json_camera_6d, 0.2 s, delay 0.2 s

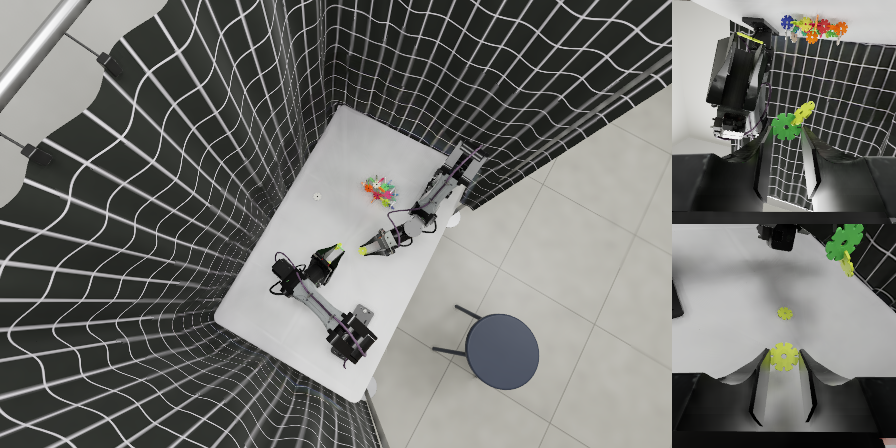R 104 92 1292, -89 45 7, -45 -89 -2, 30. L 6 92 1217, 63 -46 62, -72 -65 26, 30. Camera 1385, 1 -21 -98
{"right": {"position": [0.104, 0.092, 1.292], "rotation": [-0.055, 0.056, -0.997, -0.451, -0.892, -0.025], "gripper": 0.030}, "left": {"position": [0.006, 0.092, 1.217], "rotation": [-0.284, 0.609, 0.740, -0.719, -0.646, 0.257], "gripper": 0.030}}

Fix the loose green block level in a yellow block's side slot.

{"right": {"position": [0.089, 0.106, 1.230], "rotation": [0.036, 0.177, -0.983, -0.035, -0.983, -0.179], "gripper": 0.000}, "left": {"position": [0.018, 0.086, 1.216], "rotation": [-0.093, 0.686, 0.721, -0.704, -0.558, 0.440], "gripper": 0.000}}
